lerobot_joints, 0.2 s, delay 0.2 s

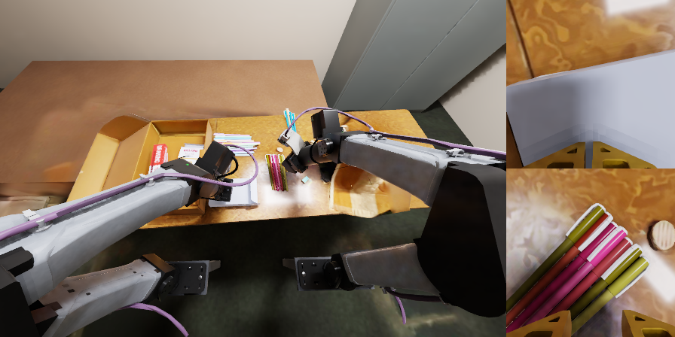R joints 6 94 52 -24 -23 -38, 342 -131 62, 32 43 -84, 76 -65 -4, 25. L joints -31 84 43 -33 -5 -20, 245 99 42, 27 -6 -96, -18 -98 1, 0. Camera 53 2 565, 46 -2 -89, -3 -100 1
{"right_j1.pos": 5.9, "right_j2.pos": 94.1, "right_j3.pos": 51.9, "right_j4.pos": -24.5, "right_j5.pos": -23.3, "right_j6.pos": -38.2, "right_grip.pos": 27, "left_j1.pos": -30.8, "left_j2.pos": 84.2, "left_j3.pos": 42.6, "left_j4.pos": -33.2, "left_j5.pos": -4.7, "left_j6.pos": -20.1, "left_grip.pos": 0}

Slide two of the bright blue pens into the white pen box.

{"right_j1.pos": 5.4, "right_j2.pos": 99.2, "right_j3.pos": 55.6, "right_j4.pos": -13.6, "right_j5.pos": -12.3, "right_j6.pos": -17.8, "right_grip.pos": 27, "left_j1.pos": -30.7, "left_j2.pos": 85.3, "left_j3.pos": 41.4, "left_j4.pos": -33.1, "left_j5.pos": -4.7, "left_j6.pos": -20.5, "left_grip.pos": 0}
